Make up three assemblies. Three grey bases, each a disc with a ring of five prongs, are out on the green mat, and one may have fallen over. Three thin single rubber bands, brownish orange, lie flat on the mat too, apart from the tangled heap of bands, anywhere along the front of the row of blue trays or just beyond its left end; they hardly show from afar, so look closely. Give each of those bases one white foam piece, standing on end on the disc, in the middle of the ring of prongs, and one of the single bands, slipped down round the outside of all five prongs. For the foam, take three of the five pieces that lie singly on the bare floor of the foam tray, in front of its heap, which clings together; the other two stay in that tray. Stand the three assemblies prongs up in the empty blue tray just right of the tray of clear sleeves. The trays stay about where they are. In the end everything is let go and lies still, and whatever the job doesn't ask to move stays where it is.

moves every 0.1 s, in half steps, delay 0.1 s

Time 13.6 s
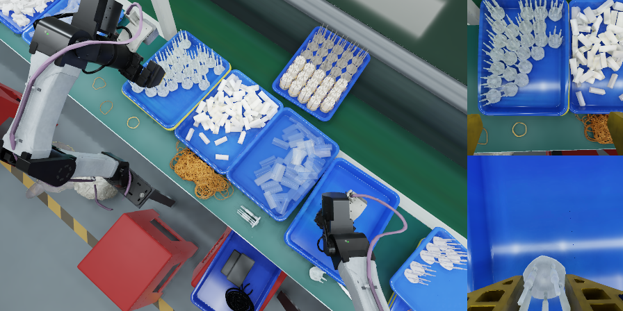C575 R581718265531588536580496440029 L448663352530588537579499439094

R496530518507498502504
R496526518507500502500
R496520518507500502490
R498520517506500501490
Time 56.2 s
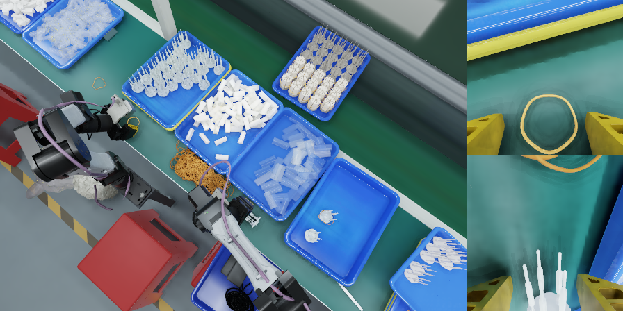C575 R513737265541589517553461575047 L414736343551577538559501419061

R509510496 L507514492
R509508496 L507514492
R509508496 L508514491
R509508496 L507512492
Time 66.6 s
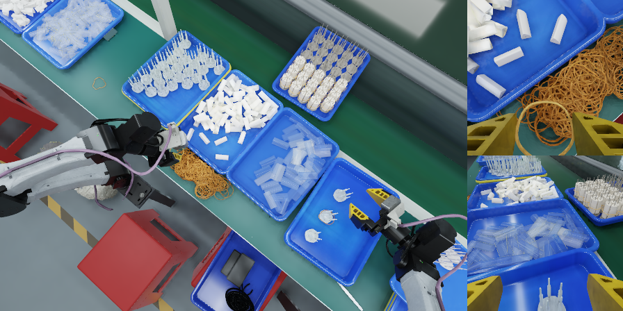C575 R590701275440527576578497563062 L464712308557581513526498403041

R507520450476524498500 L568468494508494487500
R508520451476524498500 L568466494509492486500
R509530446472528499500 L572468488509494486500
R506536428466532501500 L589462472508500484500
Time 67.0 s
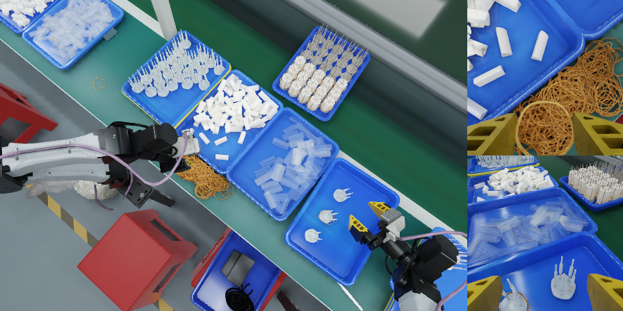C575 R590700267449533579584498555062 L472711303556582511522498402041

R508528424467534500500 L597460469505500484500
R508526424467534500500 L597464472506500485500
R508532424464534499500 L594466469506502485500
R506538445470526503500 L571464481505498484500
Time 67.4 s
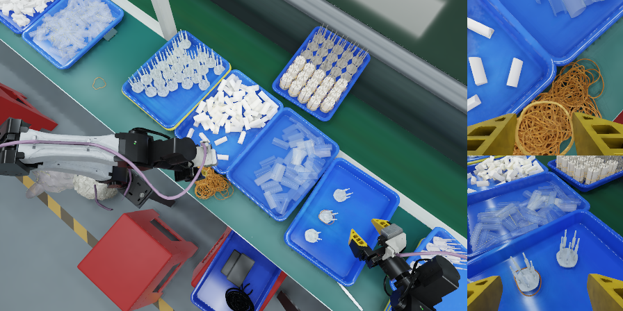C575 R590698256461542582590499543062 L485710296555583508516499401041

R507540442468526504500 L572468478505500484500
R506542435468530504500 L573472474505500486500
R506538422464534502500 L589472462505504486500
R504532442471526502500 L571474474503502488500
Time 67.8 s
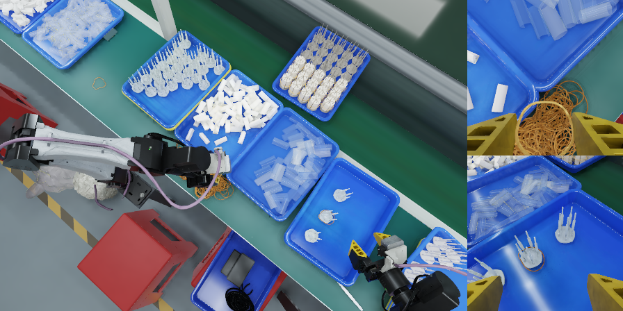C575 R591699248471550582595501532062 L494708291557582506512499401041

R505534441470526503500 L569474475504502485500
R505540434466528505500 L573474470503502488500
R505536421465532504500 L589474458503506488500
R504534439472526503500 L570478470503504488500
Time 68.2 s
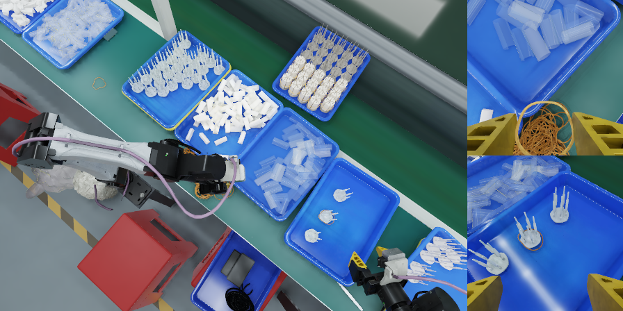C575 R592698240482557580598501522062 L504706285557582504508499400041

R505538436471526505500 L565478470503504488500
R504542432466528505500 L567478466503504490500
R504538419465532504500 L586476455503508490500
R502532436472526503500 L565482466503504490500
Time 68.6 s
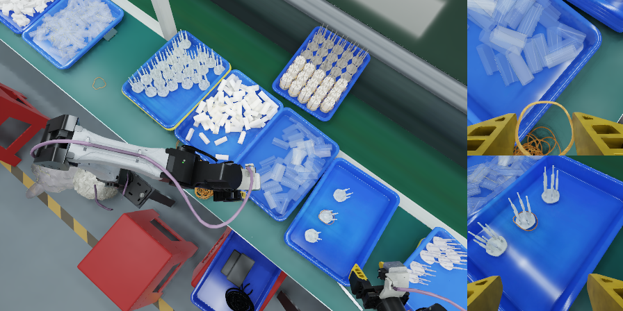C575 R592698233490562578599500512062 L512705281559581501504499400041

R503532435471526505500 L559488468502506493500
R505530431470528503500 L562490463502506493500
R505526421467532503500 L581486451502510493500
R505520441474526502500 L583492444504512495500
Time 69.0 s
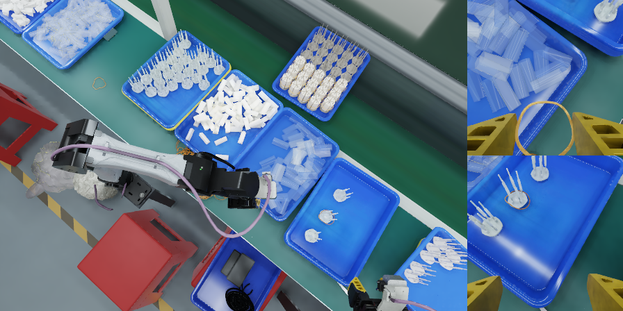C575 R592699224500569573600499501062 L523704275560580499500499400041

R504514462481518502500 L579498445504512495500
R506514481485512504500 L577502446505514496500
R508512487488508504500 L577504446503514498500
R508508491491506502500 L577506446503514498500
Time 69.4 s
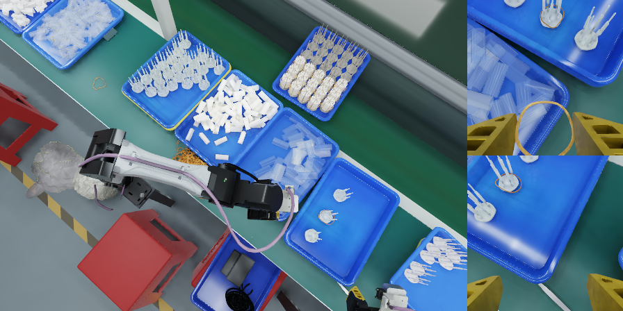C575 R592701217506574567600498493062 L538703267561579495494499400041

R508506494491506502500 L576506445503514498500
R508506497493504500500 L547506459504512499500
R506504498 L547510457504512499500
R503502498 L551514454504510502500
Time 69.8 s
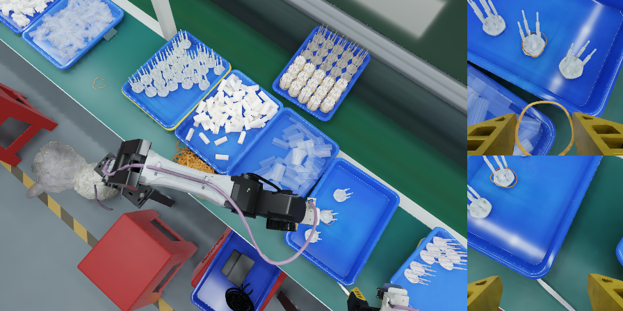C575 R593702216507576565600499490062 L549704260561579492488498401041

L566514448504512499500
L547520457504510499500
L532526466504506502500
L527526469504504502500
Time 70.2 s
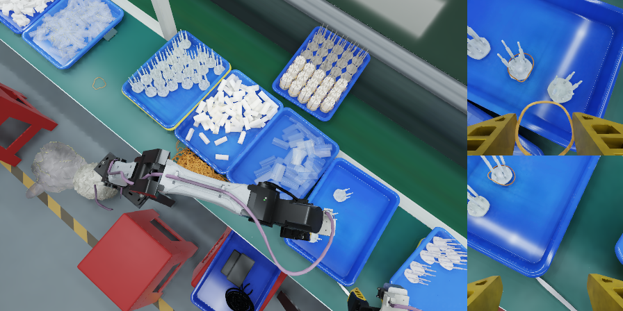C575 R593702216508577564599499490062 L559705254561578489484499401041

L534518469
L530520470
L521520474
L516520478
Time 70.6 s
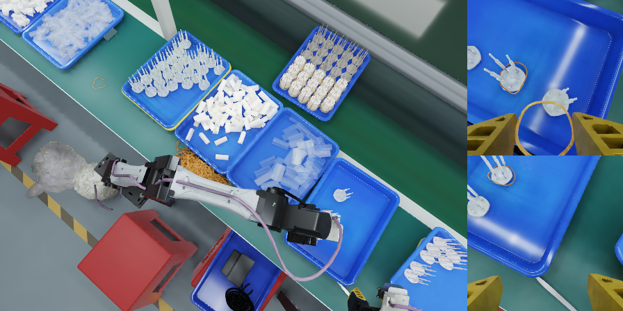C575 R593702216508577564599499490062 L564706251561578488483499402041

L516518481
L516516481
L517516480
L516518481
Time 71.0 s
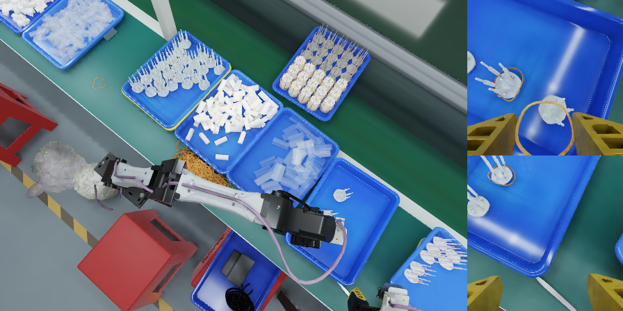C575 R593702216508577564599499490062 L566707249561578488482499402041

L510518483
L505516486
L503514488
L504510489
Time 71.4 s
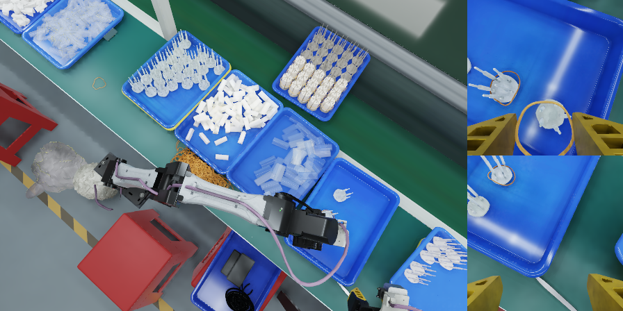C575 R593702216508577564599499490062 L567708248560579488482499402041

L506510488
L504512489
L504510489
L505506494
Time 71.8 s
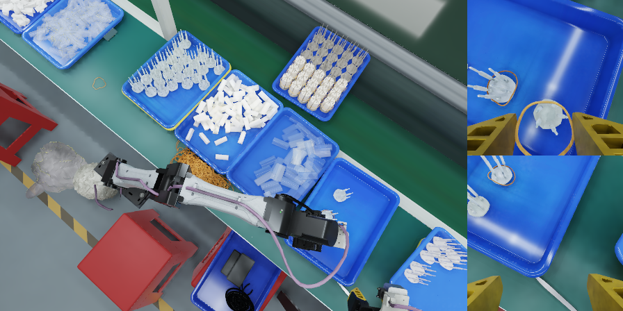C575 R593702216508577564599499490062 L567709247560579488481499402041

L507500500
L508496504
L506494505
L505494504
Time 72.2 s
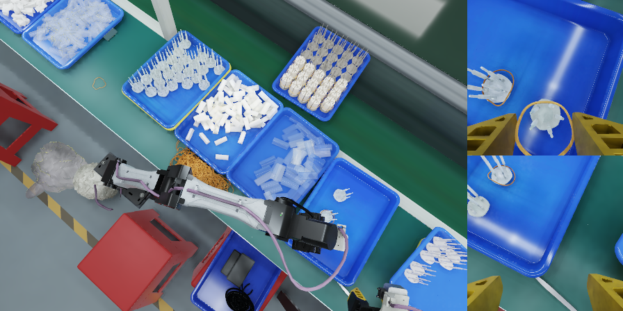C575 R593702216508577564599499490062 L567710246560579489481500402041

L502494503
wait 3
L502502499
L504508495
L503514498
L503522498
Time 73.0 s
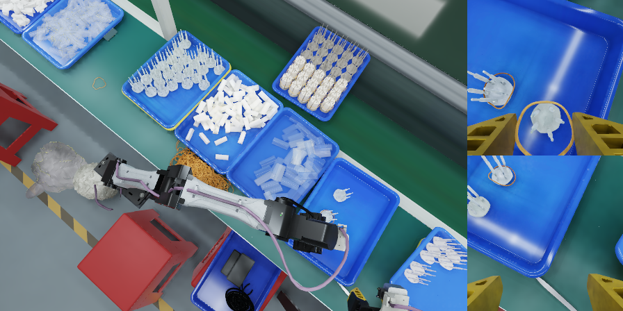C575 R593702216507577564599499490062 L568710246561578489482500402041

L502538499
L497556500
L496562501
L498548501
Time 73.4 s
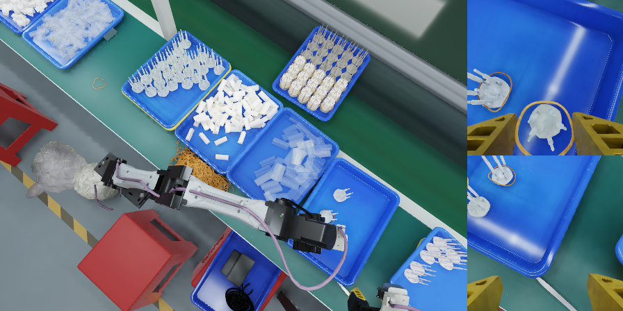C575 R593702216507577564599499490062 L568715246561579489482500402041

L503530500
L504524499
L502522499
L500522500
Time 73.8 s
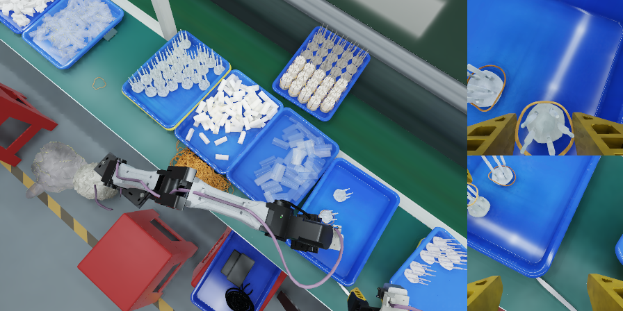C575 R593702216507577564599499490062 L568720246561579489482500402041

L497528500
L494530502
L496526501
L496520501
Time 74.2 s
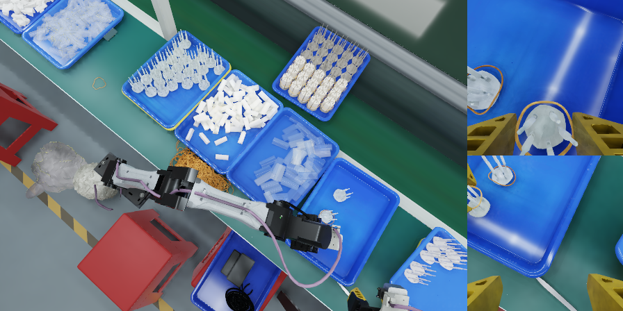C575 R593702216507577564599499490062 L568723246561578488482500402041

L496516501
L494516502
L492518503
L492516503
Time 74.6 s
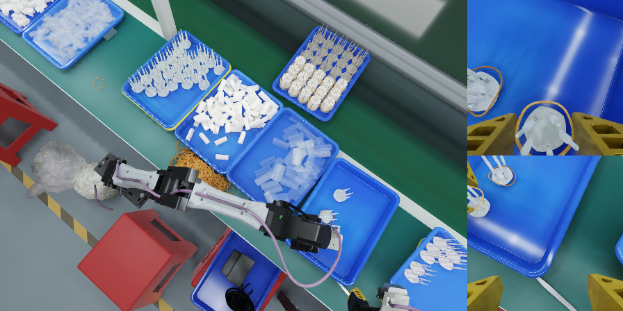C575 R593702216507577564599499490062 L569723246562577488482500402041

L491516502
L493512500
L496506501
hold
